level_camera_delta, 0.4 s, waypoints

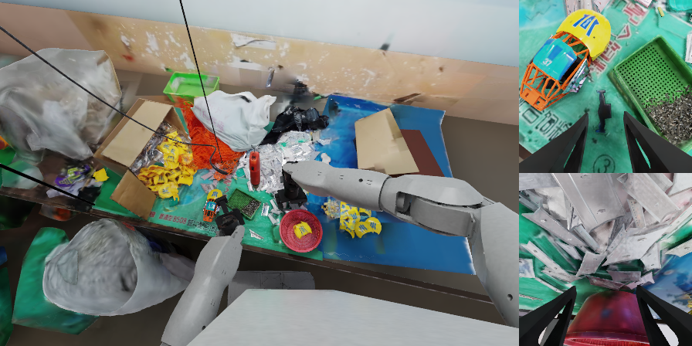R 128 892 270, 7 94 -33, 98 0 21, 78. L -139 893 227, -20 87 45, 92 -1 40, 45. Base. Head 0 64. Camera 927, -1 90 44, 100 1 0

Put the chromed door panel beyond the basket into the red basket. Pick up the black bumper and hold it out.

R499511498501500500501 L499513497500500500499 B500500500
